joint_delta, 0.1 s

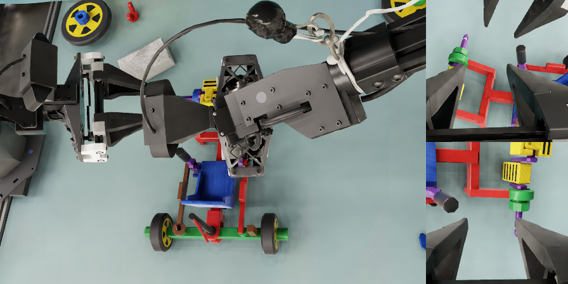R joints 12 3 19 -27 59 16, 4 -65 152, 36 27 -89, 92 5 39, 40. L joints -10 -16 47 95 20 -106, 3 57 206, 22 -87 -44, -97 -22 -4, 35. Camera -244 -205 707, 34 29 -89, 10 -96 -27

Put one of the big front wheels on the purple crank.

R460513483500533448505 L503496490501502496499
